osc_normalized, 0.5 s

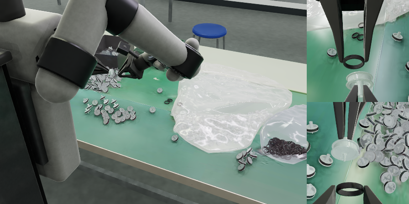R 472 44 127, -6 82 -56, 93 25 27, 23. L 450 101 135, 30 -90 -32, -94 -22 -27, 4. Camera -441 -506 692, 76 34 -55, 41 -91 0

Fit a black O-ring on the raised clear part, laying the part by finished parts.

[-0.009, 0.009, 0.002, 0.000, 0.000, 0.000, 0.72, 0.000, 0.000, 0.000, 0.000, 0.000, 0.000, 1.00]
